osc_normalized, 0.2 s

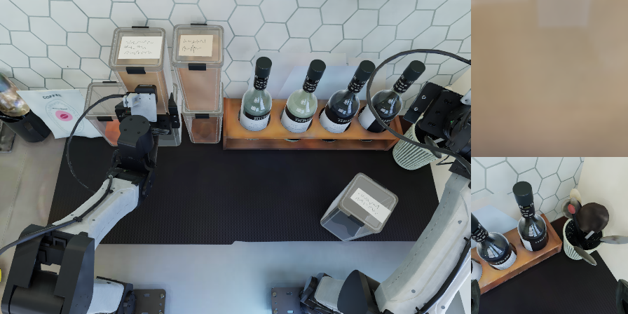R 299 -399 421, 66 -37 -65, -49 -87 0, 98. L 458 165 216, 99 1 -17, 1 -100 0, 91. Camera 5 -6 881, 41 -4 -91, -1 -100 4

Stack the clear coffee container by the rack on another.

[0.000, 0.000, 0.000, 0.000, 0.000, 0.000, -1.00, 0.000, -0.001, 0.004, 0.000, 0.000, 0.000, -0.40]
